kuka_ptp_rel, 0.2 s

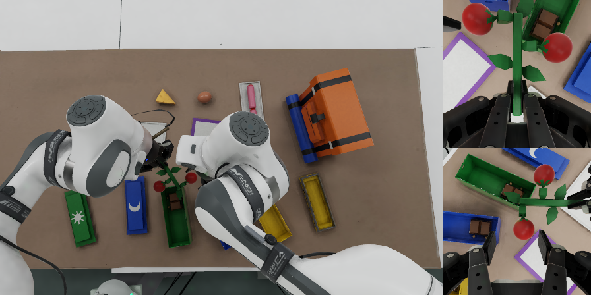R joints 4 20 37 -100 15 119 -92, 449 71 173, -26 37 -89, 82 58 0, 58. L joints -8 8 -17 -113 -11 111 129, 494 175 139, -21 -14 -97, -56 83 0, 11. Camera 450 -11 870, 12 1 -99, -1 -100 -1

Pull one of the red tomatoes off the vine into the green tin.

R: PTP_REL {A1 -0.39, A2 0.10, A3 0.43, A4 0.07, A5 -0.36, A6 -0.04, A7 0.24}
R: GRIP(58.1)
L: PTP_REL {A1 -0.07, A2 -0.05, A3 -0.03, A4 -0.06, A5 0.08, A6 0.05, A7 -0.05}
L: GRIP(0.0)
